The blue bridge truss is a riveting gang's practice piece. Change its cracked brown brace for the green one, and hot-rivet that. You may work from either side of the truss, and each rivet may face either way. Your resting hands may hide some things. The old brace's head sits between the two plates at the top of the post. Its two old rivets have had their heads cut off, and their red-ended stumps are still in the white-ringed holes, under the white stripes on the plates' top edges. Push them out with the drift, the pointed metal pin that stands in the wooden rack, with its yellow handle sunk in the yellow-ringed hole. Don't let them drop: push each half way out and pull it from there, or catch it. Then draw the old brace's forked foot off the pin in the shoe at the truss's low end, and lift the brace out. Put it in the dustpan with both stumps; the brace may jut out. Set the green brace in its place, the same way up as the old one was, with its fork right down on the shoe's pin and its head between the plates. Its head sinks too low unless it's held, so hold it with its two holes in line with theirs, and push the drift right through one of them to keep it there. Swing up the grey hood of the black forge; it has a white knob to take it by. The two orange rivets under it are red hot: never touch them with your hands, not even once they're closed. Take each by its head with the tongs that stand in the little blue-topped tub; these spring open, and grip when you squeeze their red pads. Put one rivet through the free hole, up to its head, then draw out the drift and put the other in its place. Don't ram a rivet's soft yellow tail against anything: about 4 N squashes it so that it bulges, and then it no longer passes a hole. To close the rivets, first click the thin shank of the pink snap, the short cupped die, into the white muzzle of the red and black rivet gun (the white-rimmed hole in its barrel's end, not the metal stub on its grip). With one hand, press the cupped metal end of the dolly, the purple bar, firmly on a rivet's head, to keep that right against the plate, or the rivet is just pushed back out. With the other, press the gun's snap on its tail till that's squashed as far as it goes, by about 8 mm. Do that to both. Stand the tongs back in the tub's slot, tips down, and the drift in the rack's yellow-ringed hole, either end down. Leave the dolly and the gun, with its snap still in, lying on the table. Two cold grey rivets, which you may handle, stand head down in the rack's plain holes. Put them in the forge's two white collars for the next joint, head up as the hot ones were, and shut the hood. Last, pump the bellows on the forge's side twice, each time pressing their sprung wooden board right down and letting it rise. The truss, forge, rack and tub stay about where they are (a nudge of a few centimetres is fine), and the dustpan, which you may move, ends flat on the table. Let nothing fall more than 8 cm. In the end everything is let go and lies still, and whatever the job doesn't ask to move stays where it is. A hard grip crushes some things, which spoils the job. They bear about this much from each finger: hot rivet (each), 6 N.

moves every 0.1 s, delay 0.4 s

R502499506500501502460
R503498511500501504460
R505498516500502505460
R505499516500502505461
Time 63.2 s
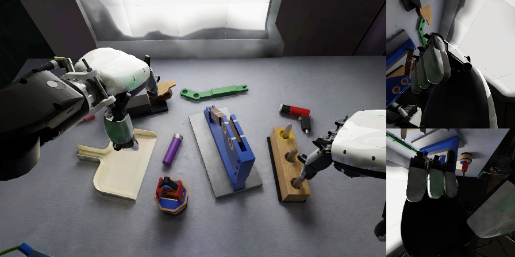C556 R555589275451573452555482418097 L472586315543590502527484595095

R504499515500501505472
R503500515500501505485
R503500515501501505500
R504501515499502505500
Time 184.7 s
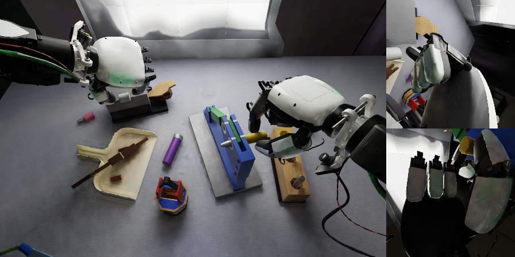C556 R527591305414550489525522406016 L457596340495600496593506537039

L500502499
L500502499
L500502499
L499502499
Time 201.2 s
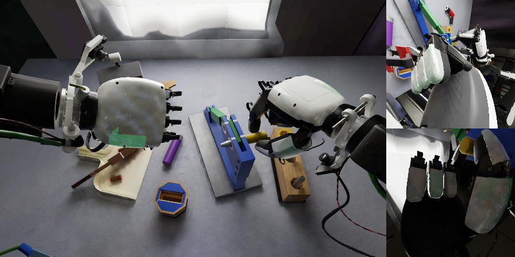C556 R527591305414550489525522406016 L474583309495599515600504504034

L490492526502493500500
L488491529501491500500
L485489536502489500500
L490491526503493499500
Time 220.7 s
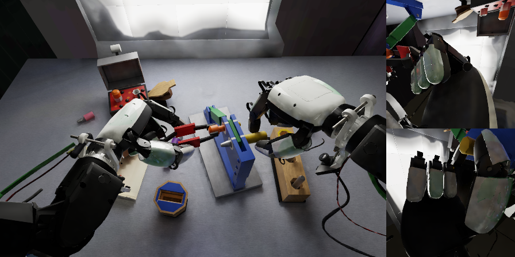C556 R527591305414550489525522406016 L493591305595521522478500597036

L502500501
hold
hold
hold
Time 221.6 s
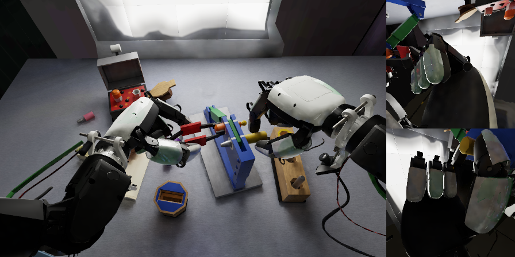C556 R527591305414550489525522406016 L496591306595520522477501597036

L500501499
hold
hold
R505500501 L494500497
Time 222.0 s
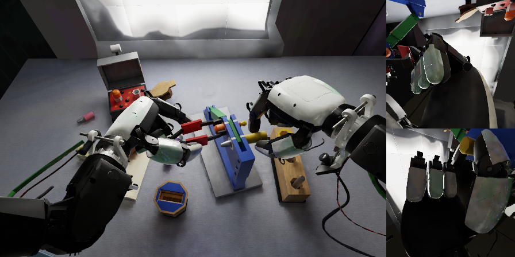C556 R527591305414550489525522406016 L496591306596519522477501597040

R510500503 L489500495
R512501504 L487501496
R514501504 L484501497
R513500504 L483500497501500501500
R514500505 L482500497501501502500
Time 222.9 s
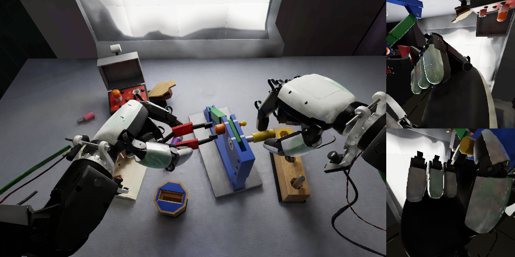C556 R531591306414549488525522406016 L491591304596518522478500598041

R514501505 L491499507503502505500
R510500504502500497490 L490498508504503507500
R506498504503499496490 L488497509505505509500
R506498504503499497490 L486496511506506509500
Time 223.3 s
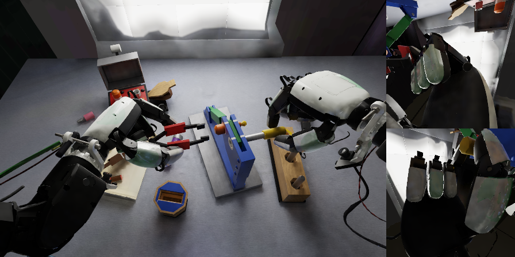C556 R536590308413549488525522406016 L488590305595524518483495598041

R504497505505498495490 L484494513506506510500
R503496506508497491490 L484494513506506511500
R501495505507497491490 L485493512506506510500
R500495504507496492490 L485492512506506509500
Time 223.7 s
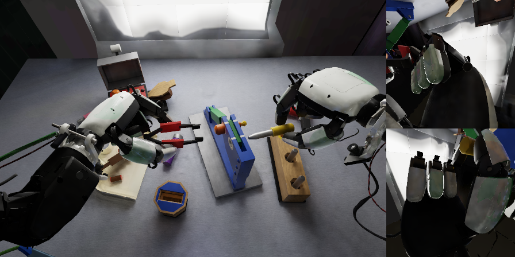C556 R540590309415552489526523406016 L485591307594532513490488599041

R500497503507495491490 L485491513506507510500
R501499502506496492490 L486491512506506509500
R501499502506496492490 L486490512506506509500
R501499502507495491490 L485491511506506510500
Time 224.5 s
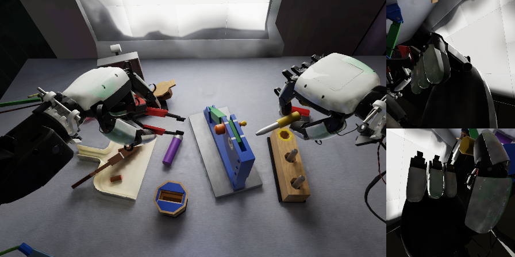C556 R543589314432573495542533415016 L477587314584554501516474595041

R501501502506495491490 L485490512505505510500
R501501502507494491490 L485491513505505511500
R500501502506494492490 L486490512505505510500
R501501502506494491490 L486491514505505510500
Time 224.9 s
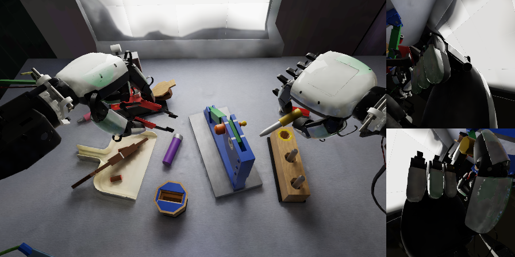C556 R544588315441581497551535421016 L474584316577564496528471592041

R502501502507495491490 L486493515505504511500
R502502502506495491490 L487494516505504511500
R500502501505494492490 L489494515504503510500
R500501501505494493490 L489495516504502509500
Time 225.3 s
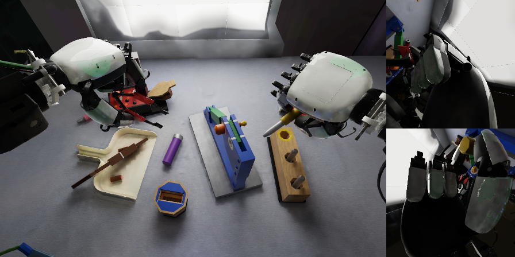C556 R545588316453588502562535430016 L469582320566575493543471586041

R501501502506495493490 L491496516504502509500
R501502501505496494490 L493497514504502508500
R500502501504496494490 L494498514504502507500
R500501501505496493490 L493499514504502508500
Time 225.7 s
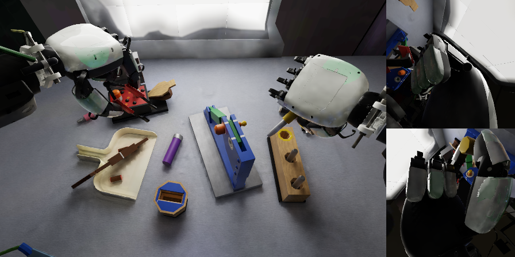C556 R546588317462592506570533437016 L465580324554584493552473581041

R501501501505495493490 L492499515504502509500
R500502500504495494490 L493499514504501508500
R500502501504495494490 L494499515504501508500
R500502501505495493490 L494500515504502508500
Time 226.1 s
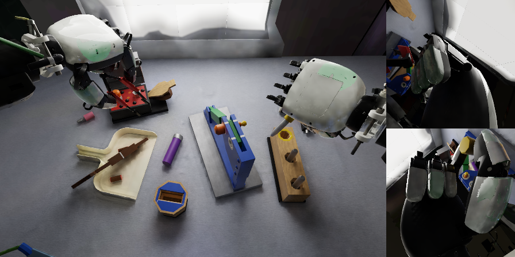C556 R547588318472595512577530444016 L461580329542590496558476578041

R500502501505495493490 L494500516504502509500
R500502500504496494490 L495501514504502508500
R500502500505495494490 L495501515504502508500
R500502500505495493490 L495502514503502509500
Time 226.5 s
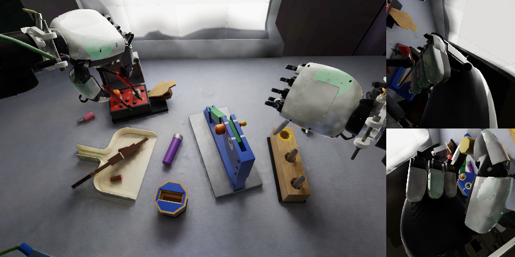C556 R548588319479596518583527452016 L458580334531595499563480575041

R500502500505495493490 L494502514503502509500
R500501500504495494490 L496501514504502508500
R499502500502497496490 L498500509502501504500
R500502501502497496490 L499501507501501504500
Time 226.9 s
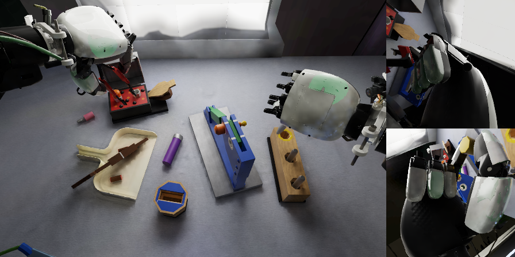C556 R548588319486596523588523458016 L455581338520598502567484572041

R499501500503496496490 L497501509502501506500
R500501500503496496490 L496501510503501506500
R500502500503497496490 L498501509502501505500
R500502500503497496490 L497502508502501505500
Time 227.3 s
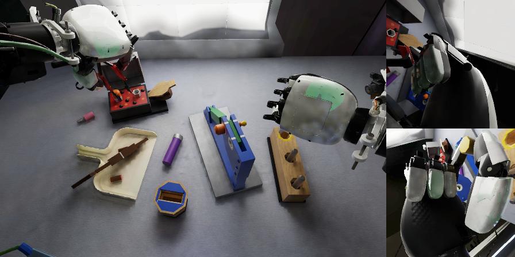C556 R548588319492596528592518465016 L452582342509599505571490570041

R499502499502497497490 L497501507502501505500
R499501499502498497490 L499501505501501503500
R499501500502498497490 L499501505501501503500
R498502499501498498490 L498500505501501503500
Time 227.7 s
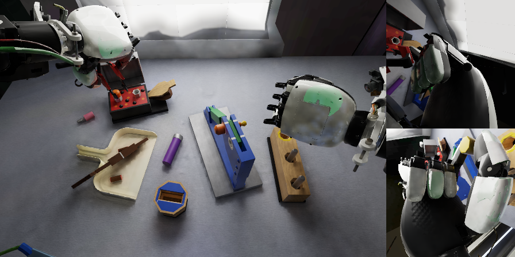C556 R549588320496595532594514470016 L451583345501600508572494569041

R498502499501497498490 L498500505501501503500
R499502499502497497490 L498500505501501503500
R500501500502498497490 L498501505501501503500
R499502499502498498490 L499501505501501503500
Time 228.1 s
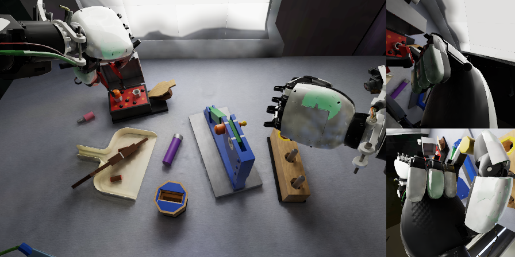C556 R548588320499594535596512473016 L449584347496599509574497568041

R499501500502498498490 L499501505501500504500
R499502499501498497490 L499501505501501504500
R499501500502498497490 L499500505502501503500
R499501499502498497490 L498500505501501503500
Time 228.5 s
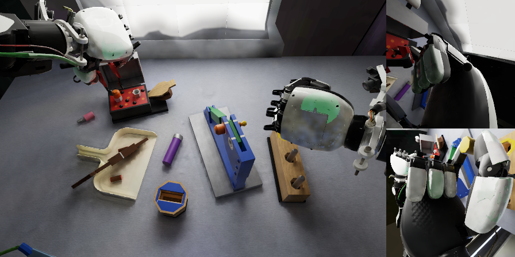C556 R548588320501593537597509476016 L448584349492599510575499567041

R499502499 L498501503
R498502499504494494490 L500500503
R497503498508490490490
R499503499505493493490
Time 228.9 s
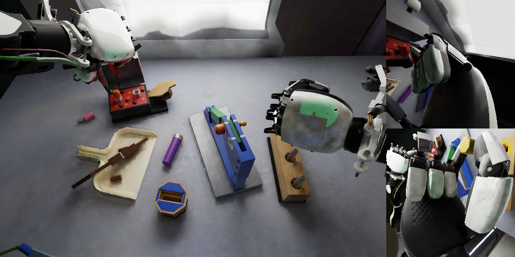C556 R548588320503592540597506479016 L447585350487598512575502566041

R500503499501498498490
hold
hold
R499501499
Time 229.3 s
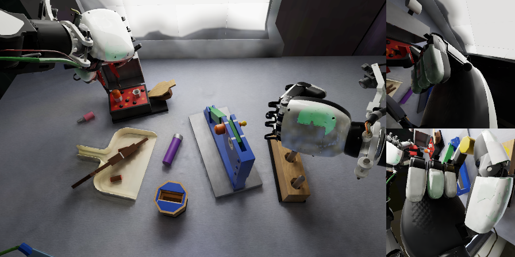C556 R548588320507588547599499487016 L447585351485598512575503566041

R499501499
hold
hold
hold
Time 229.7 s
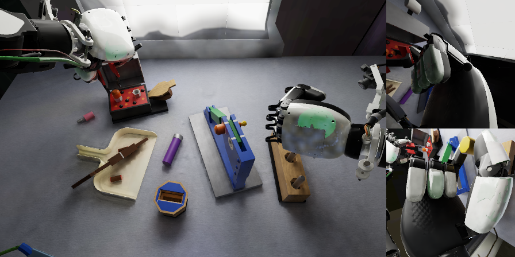C556 R548589320508588547599498488016 L447585351486598512575503566041

hold
R500506501 L499504500501500501500
R500510502 L499507501
R501511502 L499508500
R500511501 L499509499
R500511501 L499508499
R500511500 L499509499
R500509500 L498507499
R500508500 L498507499
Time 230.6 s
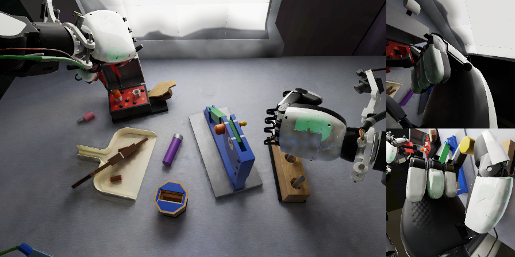C556 R548591320507588547599498488016 L447586351485598513576503565041

R500507500 L498506499
R500507500 L499507498
R500507500 L499506498
R500507500 L499506499
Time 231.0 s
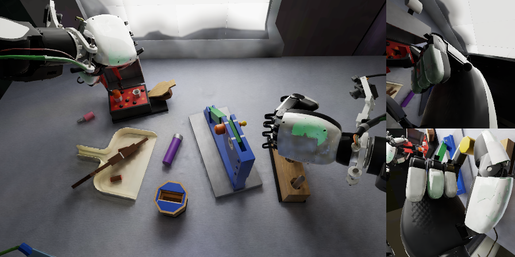C556 R548595320507588547599498488016 L447588351485598514576503565041

R500506500 L499505499
R500505500 L499504499
R501505500 L499503499
R500505500 L499502499
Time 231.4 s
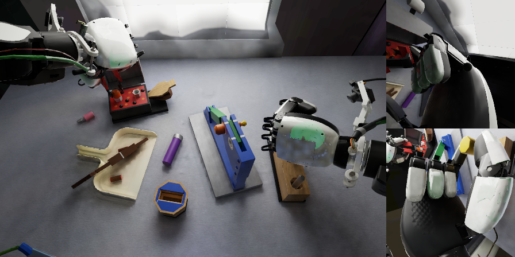C556 R548597320507588547599498488016 L447590351485598514576502565041

R500506500 L498502499
R500505500
R501504500
R501504500
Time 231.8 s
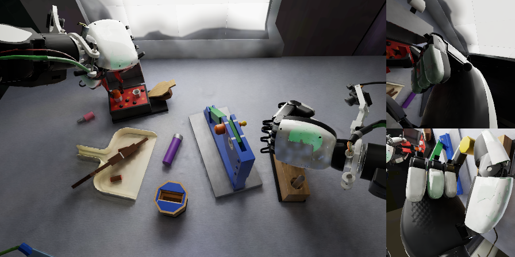C556 R548599320507588547599498488016 L448590351485598513576503565041

R501505501
R500506500
R500504500
R500502500
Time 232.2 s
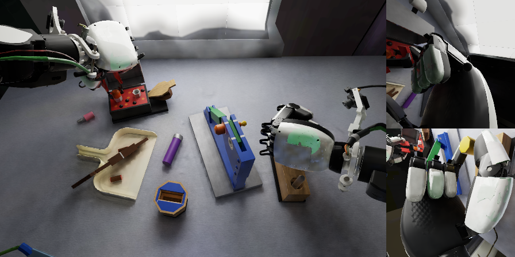C556 R548601320507588547599498488016 L447591351485598513576503565041

hold
hold
hold
R501500501500500500525 L500501500499500501486
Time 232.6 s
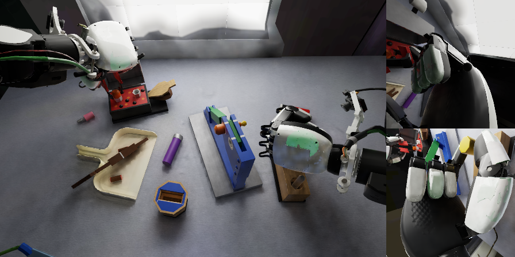C556 R548602320507588547599498488016 L447591351485598513576503565041

R500500500500500500525 L500502499499500501486
R500500500501500500518 L500500500500501501491
R500500500500500500512
R500501500500500500509
R500501500500500500507
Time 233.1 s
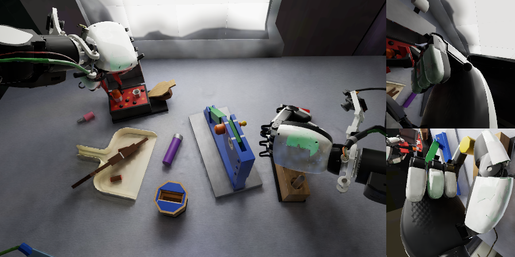C556 R548602320507588547599498488019 L447591351484598512575504566038

R500501500500500500506 L501500500500500500506
R500500500500500500505
R500500500500500500505
hold
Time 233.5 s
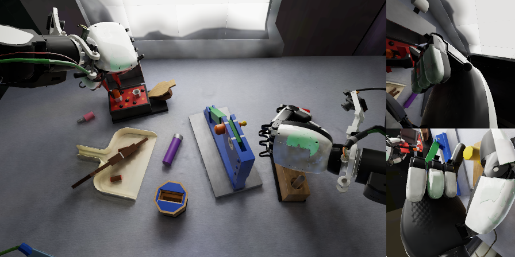C556 R548602320507588548599498488030 L447591351484598512576504565036

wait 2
R500492499500500500508 L500493500
R500485498500500500508 L500485500
R501473497500501500507 L499480501
R501466497500501500506 L498478501
R503473498500502501505 L498479501
R505482501500503502505 L499480501
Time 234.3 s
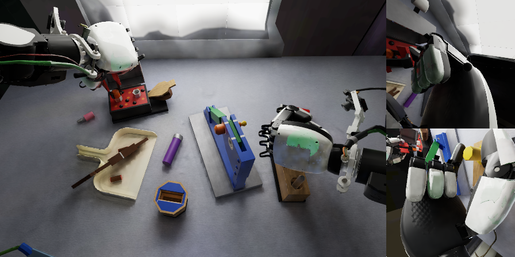C556 R548602320507588547599498488033 L447591351483598511576505565036

R504492500499503501505 L499485501
R504497500497505503505 L499486501
R504498501494508506505 L500485500
R504498501493509507505 L500483500
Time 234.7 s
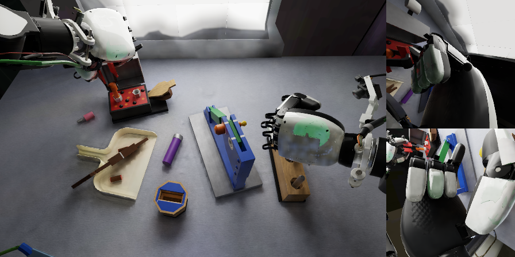C556 R547593319507588547599499488034 L447585351483598511576506565036

R505497501493511508505 L500485499501500497500
R506498501492512510500 L501488498500499496500
R506499502492512510500 L502493492497497492500
R505498502493512509500 L504496489496496488500
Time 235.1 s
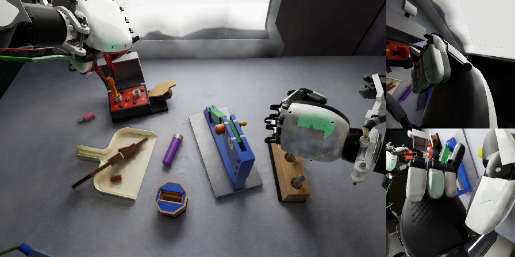C556 R549592319505591541598504478035 L447579351483598511575506565036

R503498501494509507500 L502499489496496489500
R503499501494508507500 L500500488496496490500
R504499502494510508500 L501500486496496489500
R504499502495509507500 L500500488496496490500
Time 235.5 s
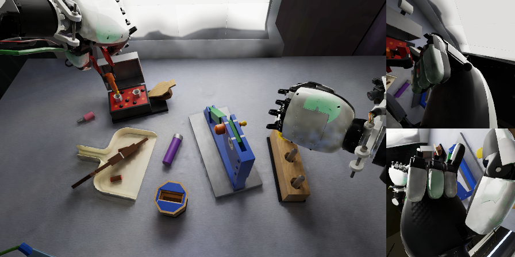C556 R552592319499595530591513462035 L448576349491599509574501567036

R503499502495509507500 L499499488496496490500
R504500503495509507500 L500498487495495489500
R503500503495509507500 L501499486495496490500
R503501503495509507500 L501498487495496490500
